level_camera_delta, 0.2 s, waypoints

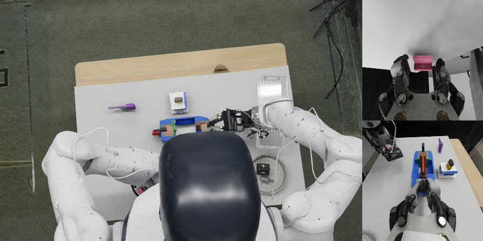R 103 1527 239, -93 34 -9, -10 1 100, 11. L -129 1600 11, -30 93 -23, 61 0 -79, 63. Camera 1625, 0 99 16, 100 0 0

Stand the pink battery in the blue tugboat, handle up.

R500500500500500500489 L499503497500501500501
